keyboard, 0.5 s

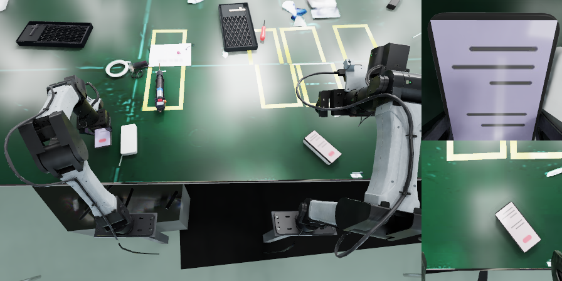R 343 548 389, -2 88 48, 100 1 1, 98. L -449 779 456, 0 100 1, 97 0 23, 64. Camera 848, -2 89 46, 100 2 0

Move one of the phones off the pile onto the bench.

L> a11 f45 s7 k1 l1 x13
